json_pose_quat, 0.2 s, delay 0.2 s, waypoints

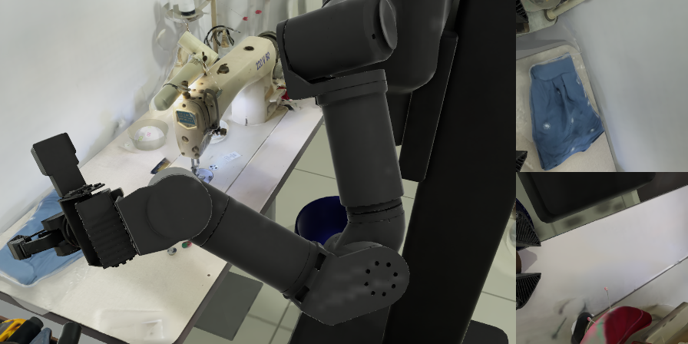R 211 -467 20, 22 50 -84, 92 -40 0, 26. L 382 433 226, 77 -32 -55, -39 -92 -2, 108. Camera -162 866 794, 32 -73 -60, -92 -40 0
{"right": {"position": [0.211, -0.467, 0.020], "rotation": [0.156, -0.802, -0.524, -0.240], "gripper": 0.026}, "left": {"position": [0.382, 0.433, 0.226], "rotation": [0.086, 0.862, -0.183, 0.465], "gripper": 0.108}}

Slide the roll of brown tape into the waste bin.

{"right": {"position": [0.187, -0.499, 0.025], "rotation": [0.158, -0.794, -0.540, -0.231], "gripper": 0.024}}
